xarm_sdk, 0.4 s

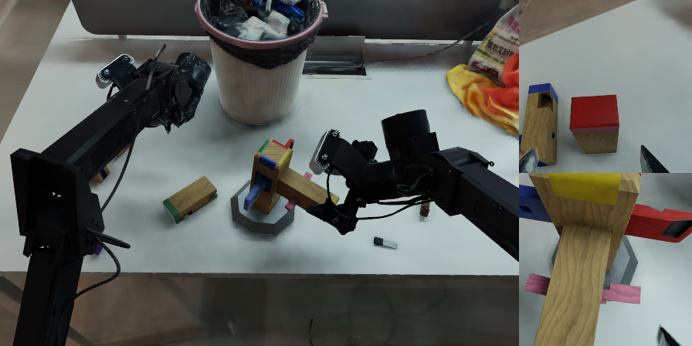R 382 -84 142, 28 65 -71, 92 -38 1, 87. L 533 303 144, 36 77 -53, 90 -44 -1, 63. Camera -2 12 716, 58 2 -81, 6 -100 2
right.set_servo_cartesian([381.7, -83.8, 142.0, 179.3, -45.1, 68.1])
right.set_gripper_position(838)
left.set_servo_cartesian([532.9, 303.2, 144.0, -178.6, -58.3, 63.0])
left.set_gripper_position(612)

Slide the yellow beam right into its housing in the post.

right.set_servo_cartesian([385.1, -72.7, 132.0, 180.6, -45.4, 67.1])
right.set_gripper_position(844)
left.set_servo_cartesian([533.7, 303.4, 148.5, -179.9, -60.0, 64.7])
left.set_gripper_position(618)
